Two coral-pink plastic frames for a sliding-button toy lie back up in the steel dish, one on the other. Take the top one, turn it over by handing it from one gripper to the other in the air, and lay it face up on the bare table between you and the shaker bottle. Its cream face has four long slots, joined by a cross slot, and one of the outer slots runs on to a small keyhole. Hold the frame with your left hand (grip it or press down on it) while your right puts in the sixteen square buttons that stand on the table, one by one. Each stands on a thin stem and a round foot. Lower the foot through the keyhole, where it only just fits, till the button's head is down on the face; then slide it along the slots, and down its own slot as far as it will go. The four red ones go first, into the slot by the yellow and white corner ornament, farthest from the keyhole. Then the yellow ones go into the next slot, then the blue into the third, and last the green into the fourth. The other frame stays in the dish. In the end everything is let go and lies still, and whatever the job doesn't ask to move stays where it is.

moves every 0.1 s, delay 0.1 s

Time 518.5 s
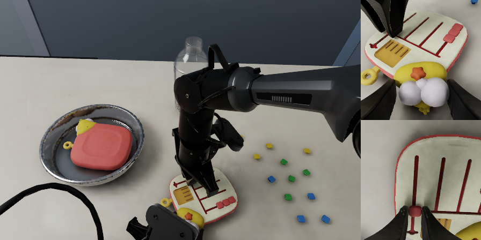C547 R512622318498600496540497409013 L511625295544554571585501447055

R504496495
R502496494
R500496492
R499496491
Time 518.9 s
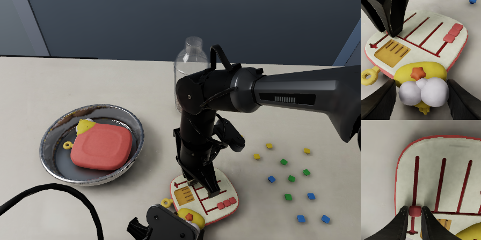C547 R512622318498600496540497409013 L511625295545554571584501446055

R497496489
R498496490
R498496490
R498496490
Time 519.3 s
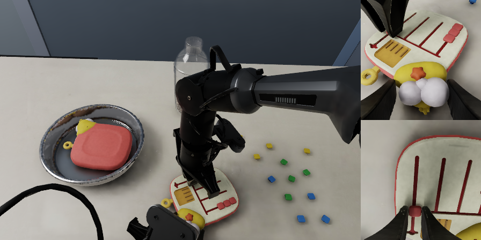C547 R512622318498600497540498408013 L511625295545554571584501446055

R498496491
R499496491
R499496490
R499496491
R498497496
R497497499
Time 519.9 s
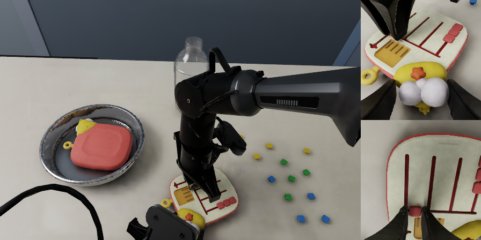C547 R513622315500600496540496408013 L511624295544554571585500447055

R497497500
R497497500
R497497501
R497497501
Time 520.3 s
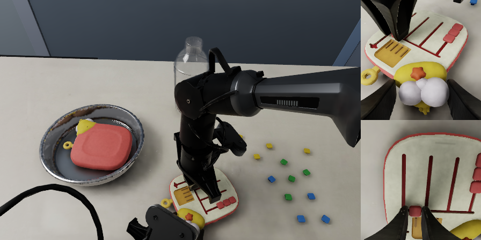C547 R513622315500600495539496408013 L511624295544554572585500447055

R497498502
R498498503
R498498503
R498498503
R498498503
R498498503
R498499503
R499499502
R499499502
R499499502
R499499502
R499499502
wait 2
R501499497
R502500492
R505500485
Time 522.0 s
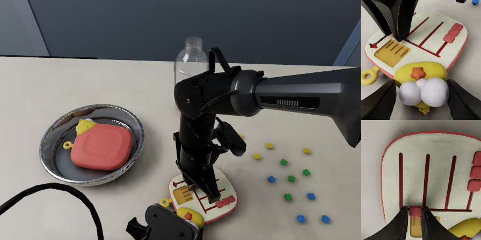C547 R512622315499600496539496408013 L510625295544554572585500448055

R508500479
R511500475
R511500473
R511500473
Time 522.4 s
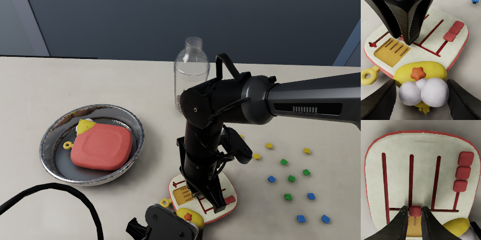C547 R515621310498600497540498408013 L510625295544555571585501447055

R511501473
R510501476
R509501478
R509501478 L500498502
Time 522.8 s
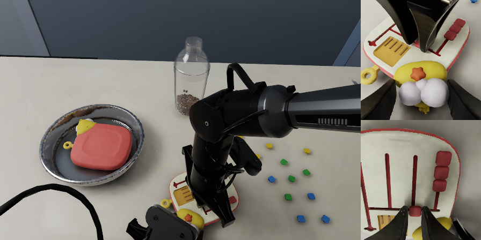C547 R517621305497600499539500408013 L511625294544555571585501447055

R510500478497500498490 L500498502
R508500484496500498490 L499499503
R506501490496500498490 L499499503
R504501494495500497490 L498499503
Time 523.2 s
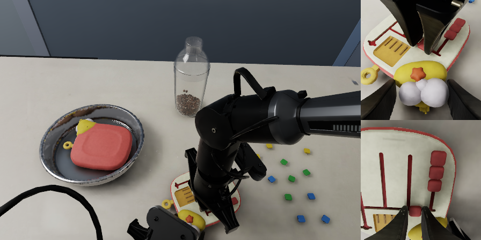C547 R518620303496600500539502408013 L511625294545555571584500446055

R502501497495500497490 L498499503
R503501495495500497490 L499499502
R506502495496500497490
R508502495496500498490
